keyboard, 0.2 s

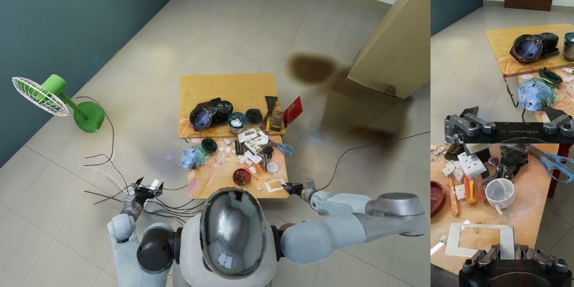R 396 1311 310, -31 83 46, 92 15 35, 27. L -309 1113 290, 19 59 79, 97 0 -23, 104. Camera 1358, 0 92 40, 100 0 0

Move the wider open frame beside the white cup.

R> d1 f9 s2 x12
